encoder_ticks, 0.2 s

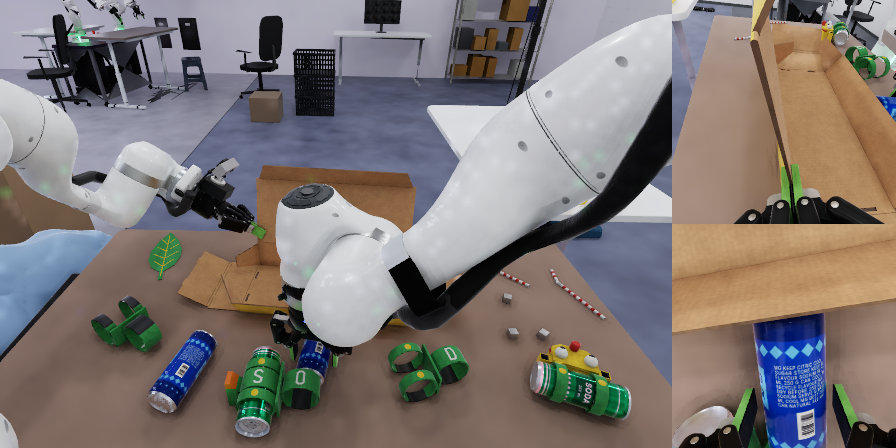R joints 21 17 34 -125 -19 139 80, 331 43 24, 8 -2 -100, -16 -99 0, 72. L joints 23 40 -29 -94 -46 107 110, 623 193 96, -21 -87 -45, -96 9 27, 4. Camera -113 2 595, 84 1 -54, 2 -100 1
2287,2237,2436,622,1836,3632,2959,72,2313,2505,1717,982,1528,3267,3294,4

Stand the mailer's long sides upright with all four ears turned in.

2289,2237,2433,619,1830,3638,2965,72,2313,2505,1717,982,1528,3267,3294,0
